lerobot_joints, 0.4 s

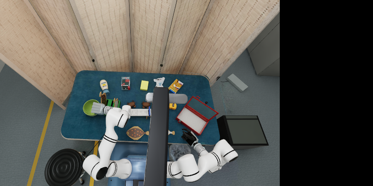R joints 21 -72 -28 -84 -88 75 130, 270 -320 137, 62 61 49, 66 -6 -75, 20, tips -30 83 133, -35 118 132, -30 80 72, -46 84 67, -64 89 60. L joints -118 -87 33 -78 70 -64 -165, 446 324 185, 71 -9 -70, 12 99 0, 5, tips 32 89 129, 38 111 127, 32 81 71, 49 85 65, 65 90 57. Camera 4 31 1297, 45 -1 -89, 2 -100 2
{"right_j1.pos": 21.4, "right_j2.pos": -72.2, "right_j3.pos": -27.8, "right_j4.pos": -84.1, "right_j5.pos": -88.3, "right_j6.pos": 75.2, "right_j7.pos": 130.2, "right_grip.pos": 21, "right_thumb_x.pos": -30.0, "right_thumb_y.pos": 83.4, "right_thumb_z.pos": 133.3, "right_index_x.pos": -34.6, "right_index_y.pos": 118.0, "right_index_z.pos": 132.4, "right_middle_x.pos": -29.5, "right_middle_y.pos": 79.8, "right_middle_z.pos": 72.2, "right_ring_x.pos": -46.4, "right_ring_y.pos": 83.5, "right_ring_z.pos": 66.6, "right_little_x.pos": -63.7, "right_little_y.pos": 88.8, "right_little_z.pos": 60.0, "left_j1.pos": -118.5, "left_j2.pos": -87.5, "left_j3.pos": 32.8, "left_j4.pos": -77.6, "left_j5.pos": 70.0, "left_j6.pos": -64.2, "left_j7.pos": -164.7, "left_grip.pos": 6, "left_thumb_x.pos": 32.1, "left_thumb_y.pos": 89.4, "left_thumb_z.pos": 129.0, "left_index_x.pos": 37.5, "left_index_y.pos": 110.8, "left_index_z.pos": 127.3, "left_middle_x.pos": 32.1, "left_middle_y.pos": 80.6, "left_middle_z.pos": 71.5, "left_ring_x.pos": 49.1, "left_ring_y.pos": 85.2, "left_ring_z.pos": 65.1, "left_little_x.pos": 65.5, "left_little_y.pos": 90.2, "left_little_z.pos": 57.4}

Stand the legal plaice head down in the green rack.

{"right_j1.pos": 21.4, "right_j2.pos": -72.2, "right_j3.pos": -27.8, "right_j4.pos": -84.1, "right_j5.pos": -88.3, "right_j6.pos": 75.2, "right_j7.pos": 130.2, "right_grip.pos": 27, "right_thumb_x.pos": -30.0, "right_thumb_y.pos": 83.7, "right_thumb_z.pos": 133.2, "right_index_x.pos": -34.6, "right_index_y.pos": 117.7, "right_index_z.pos": 132.2, "right_middle_x.pos": -29.5, "right_middle_y.pos": 79.8, "right_middle_z.pos": 72.2, "right_ring_x.pos": -46.4, "right_ring_y.pos": 83.5, "right_ring_z.pos": 66.6, "right_little_x.pos": -63.7, "right_little_y.pos": 88.8, "right_little_z.pos": 60.0, "left_j1.pos": -117.7, "left_j2.pos": -89.2, "left_j3.pos": 32.5, "left_j4.pos": -76.0, "left_j5.pos": 69.6, "left_j6.pos": -64.7, "left_j7.pos": -164.6, "left_grip.pos": 0, "left_thumb_x.pos": 32.1, "left_thumb_y.pos": 89.3, "left_thumb_z.pos": 129.0, "left_index_x.pos": 37.5, "left_index_y.pos": 110.7, "left_index_z.pos": 127.2, "left_middle_x.pos": 32.0, "left_middle_y.pos": 80.6, "left_middle_z.pos": 71.4, "left_ring_x.pos": 49.1, "left_ring_y.pos": 85.2, "left_ring_z.pos": 65.1, "left_little_x.pos": 65.5, "left_little_y.pos": 90.2, "left_little_z.pos": 57.4}
